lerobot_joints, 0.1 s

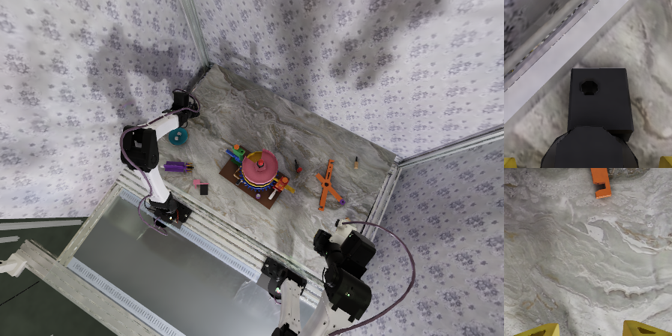R joints -2 66 81 -83 -2 -4, 224 -306 252, 38 2 -93, 4 -100 0, 27. L joints 18 119 73 -8 -14 -19, 458 512 19, 46 42 -78, 69 -73 1, 61. Camera 168 -44 942, 20 11 -97, 50 -87 0
{"right_j1.pos": -2.4, "right_j2.pos": 65.6, "right_j3.pos": 80.9, "right_j4.pos": -82.9, "right_j5.pos": -2.3, "right_j6.pos": -4.4, "right_grip.pos": 29, "left_j1.pos": 18.3, "left_j2.pos": 119.0, "left_j3.pos": 73.0, "left_j4.pos": -7.7, "left_j5.pos": -13.7, "left_j6.pos": -18.5, "left_grip.pos": 66}

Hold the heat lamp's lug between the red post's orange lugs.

{"right_j1.pos": -2.4, "right_j2.pos": 65.6, "right_j3.pos": 80.9, "right_j4.pos": -82.9, "right_j5.pos": -2.3, "right_j6.pos": -4.4, "right_grip.pos": 29, "left_j1.pos": 18.3, "left_j2.pos": 119.0, "left_j3.pos": 73.0, "left_j4.pos": -7.7, "left_j5.pos": -13.7, "left_j6.pos": -18.5, "left_grip.pos": 23}
